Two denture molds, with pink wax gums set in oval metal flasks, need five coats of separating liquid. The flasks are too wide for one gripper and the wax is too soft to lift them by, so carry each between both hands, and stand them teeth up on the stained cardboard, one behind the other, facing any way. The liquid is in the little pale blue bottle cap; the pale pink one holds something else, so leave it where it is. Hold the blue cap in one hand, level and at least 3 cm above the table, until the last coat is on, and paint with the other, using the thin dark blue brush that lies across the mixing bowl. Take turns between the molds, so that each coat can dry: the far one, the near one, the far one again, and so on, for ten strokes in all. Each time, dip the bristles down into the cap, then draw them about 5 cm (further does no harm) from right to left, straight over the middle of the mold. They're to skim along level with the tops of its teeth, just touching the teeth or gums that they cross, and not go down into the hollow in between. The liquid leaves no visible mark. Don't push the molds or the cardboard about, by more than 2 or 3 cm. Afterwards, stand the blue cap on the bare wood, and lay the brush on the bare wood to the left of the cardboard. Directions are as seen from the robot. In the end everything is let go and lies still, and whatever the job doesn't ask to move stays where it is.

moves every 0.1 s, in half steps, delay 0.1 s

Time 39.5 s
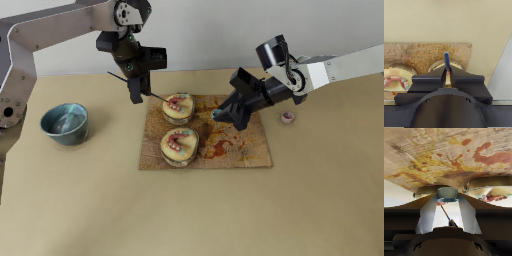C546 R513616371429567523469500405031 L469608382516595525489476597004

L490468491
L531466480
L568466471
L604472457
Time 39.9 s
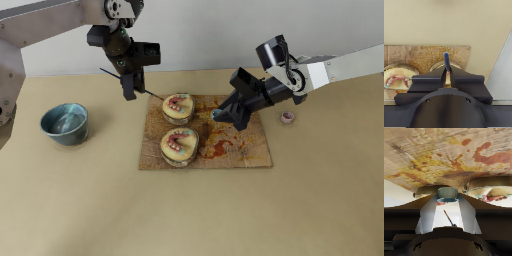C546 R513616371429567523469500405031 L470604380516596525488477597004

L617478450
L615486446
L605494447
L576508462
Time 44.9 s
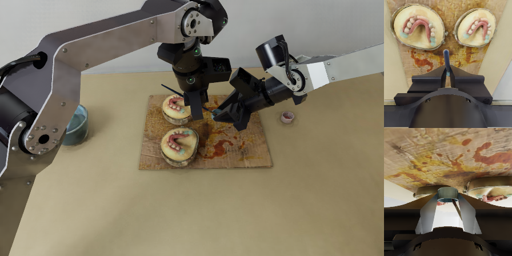C546 R513616371429567523469500405031 L501603366516596525490477597004

L453508564
L452532576
L453540564
L452538546
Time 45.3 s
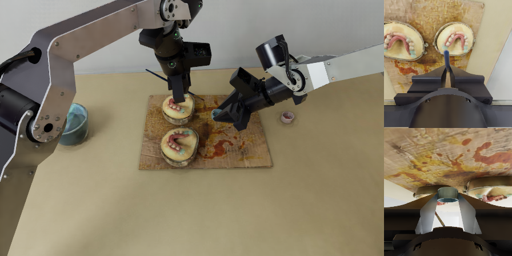C546 R513616371429567523469500405031 L492603378517595527489475596004

L457520524
L461506510
L462502500
L462502496
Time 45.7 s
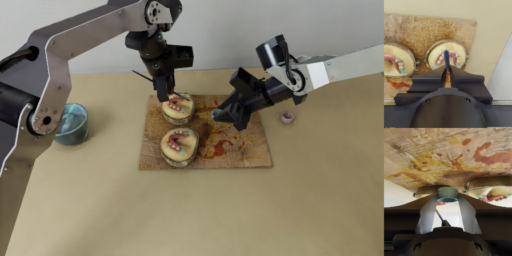C546 R513616371429567523469500405031 L484608383516595525489476597004

L458500496
L458498496
L458496498
L456496498
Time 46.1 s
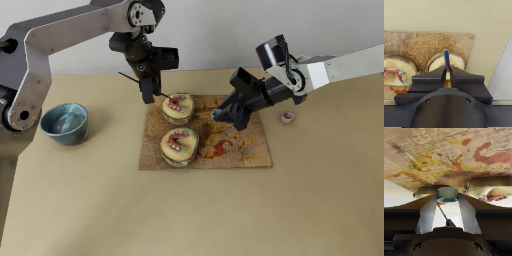C546 R513616371429567523469500405031 L476609382516595525489476597004

L456494496
L458492496
L476480495
L490468491
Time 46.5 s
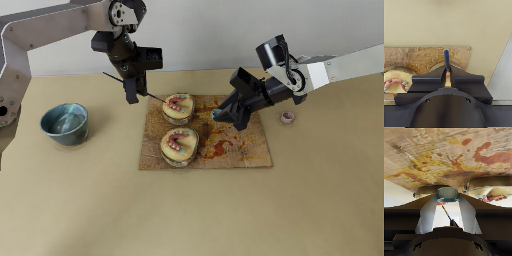C546 R513616371429567523469500405031 L467608382516595525489476596004

L531466480
L565466473
L604472459
L617480450
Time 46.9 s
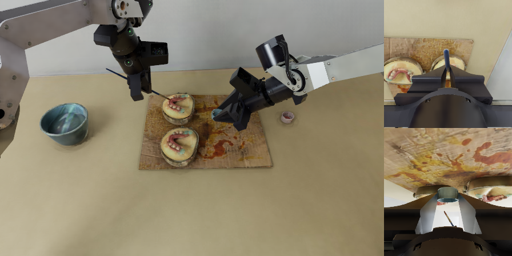C546 R513616371429567523469500405031 L474603378516595525488476596004

L615488446
L605498447
L576510462
L555518477
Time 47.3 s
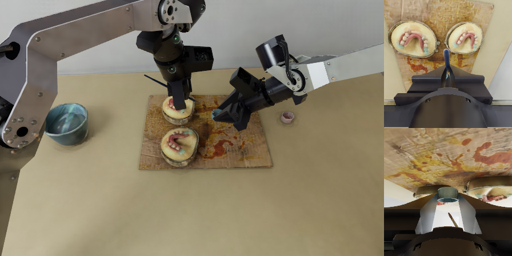C546 R513616371429567523469500405031 L496601367517595526489476596004

L536530492
L530540500
L516530503
L506516498
